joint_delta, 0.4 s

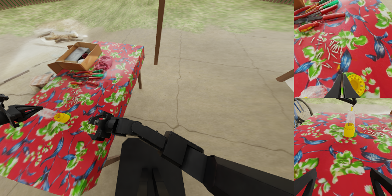R joints -9 -7 62 -88 -7 21 25, 309 294 92, 10 96 -27, 99 -11 0, 82. L joints 38 -98 -88 78 61 -33 26, 381 573 139, 69 -36 -62, -49 -87 -5, 3. Torso joints 71. Base. Camera 217 26 521, 51 1 -86, 1 -100 0

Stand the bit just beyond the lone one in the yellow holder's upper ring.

R500500500500500500500499 L386549400506594653871497 B500500501
